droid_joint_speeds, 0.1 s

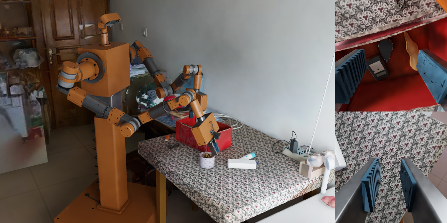R joints 156 -90 -83 -55 -3 96 4, 720 -295 175, 43 4 -90, -13 -99 -10, 21. L joints -136 -114 123 -76 -15 127 83, 510 82 172, -5 -2 -100, -76 65 2, 56. Camera 995 -1672 873, -33 88 -34, 94 35 0

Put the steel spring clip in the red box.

[0.00, 0.00, 0.00, 0.00, 0.00, 0.00, 0.00, 0.76, 0.60, -0.23, 0.61, -0.90, 0.47, 0.18, -0.43, 0.37]
